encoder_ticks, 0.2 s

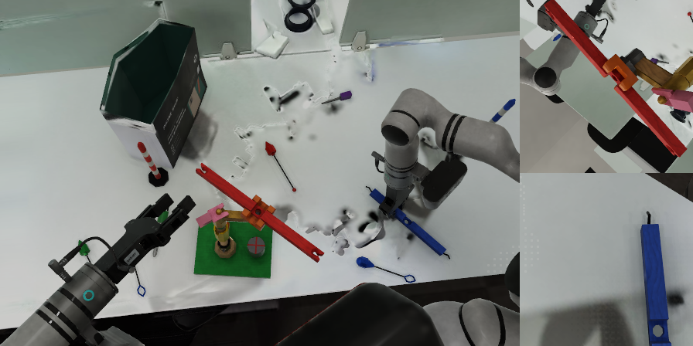R joints 26 80 -129 -73 66 81 -170, 205 -364 19, -25 -6 -97, -19 98 -1, 25. L joints -45 -49 157 102 147 -34 -89, 359 38 363, 32 -92 -24, 61 39 -69, 54. Camera 124 49 1017, 30 -20 -93, -57 -82 0
2340,2964,584,1222,2799,2972,116,25,1540,1495,3829,3206,3719,1658,1041,54

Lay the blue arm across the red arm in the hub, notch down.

2338,2970,580,1229,2795,2964,114,0,1540,1495,3829,3206,3719,1658,1041,55
